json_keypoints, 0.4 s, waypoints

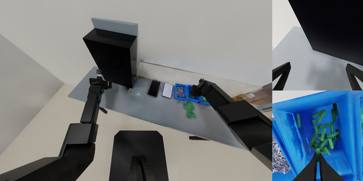R 541 -449 41, 13 -5 -99, -45 -89 -2, 5. L 608 288 146, 84 13 -53, 4 -98 -18, 99. Base. Camera 219 27 655, 51 0 -86, 0 -100 0
{"right": {"points": [525.0, -443.2, 159.5, 546.3, -438.0, 40.8, 535.3, -460.0, 40.5]}, "left": {"points": [507.2, 272.3, 209.2, 610.5, 229.5, 135.4, 605.5, 346.6, 156.6]}, "base": [0.0, 0.0, 0.000]}

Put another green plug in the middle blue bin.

{"right": {"points": [525.0, -442.5, 157.8, 549.5, -430.7, 39.0, 530.8, -468.9, 39.0]}, "left": {"points": [507.2, 272.4, 209.2, 610.5, 229.7, 135.4, 605.5, 346.6, 156.6]}}
